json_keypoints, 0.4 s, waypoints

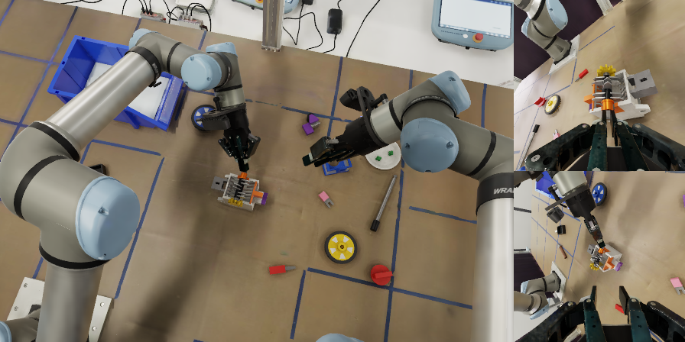R 535 -193 250, -28 61 -74, 31 -67 -67, 38. L 537 -24 94, -73 -34 -59, 5 84 -54, 9. Camera 256 -122 972, 30 7 -95, 22 -98 0
{"right": {"points": [568.5, -265.8, 339.2, 525.9, -173.3, 269.4, 544.0, -212.1, 230.8]}, "left": {"points": [625.0, 17.5, 164.7, 538.1, -11.7, 85.9, 536.8, -35.7, 101.4]}}

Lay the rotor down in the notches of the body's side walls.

{"right": {"points": [568.0, -266.6, 338.8, 525.6, -173.9, 269.1, 543.8, -213.1, 230.2]}, "left": {"points": [624.9, 17.5, 157.1, 537.9, -15.3, 80.6, 536.9, -32.1, 91.5]}}
